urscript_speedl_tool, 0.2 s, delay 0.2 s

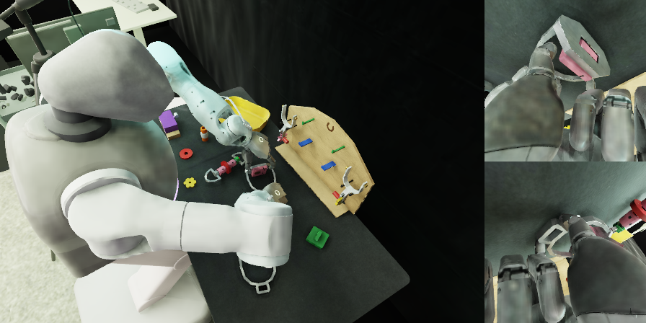R 92 915 576, -10 91 41, -97 0 -25, 40, tips -52 -72 200, -50 -123 200, -27 -79 96, -7 -82 91, 12 -87 82. L 62 870 677, -1 100 2, 96 1 27, 72, tips -59 55 197, -61 142 197, -26 79 97, -7 82 92, 11 86 82. Camera 926, 0 78 63, 100 0 0

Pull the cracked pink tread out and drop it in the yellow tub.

speedl(in_tool([0.000, 0.000, 0.000, 0.00, 0.00, 0.00]), a=5) # right
rq_move(255) # right
set_thumb([0.000, 0.000, 0.000]) # right
set_index([0.000, 0.000, 0.000]) # right
set_middle([0.000, 0.000, 0.000]) # right
set_ring([0.000, 0.000, 0.000]) # right
set_little([0.000, 0.000, 0.000]) # right
speedl(in_tool([-0.002, 0.002, 0.013, 0.00, 0.00, 0.00]), a=5) # left
rq_move(71) # left
set_thumb([0.000, 0.000, 0.000]) # left
set_index([0.000, 0.000, 0.000]) # left
set_middle([0.000, 0.000, 0.000]) # left
set_ring([0.000, 0.000, 0.000]) # left
set_little([0.000, 0.000, 0.000]) # left
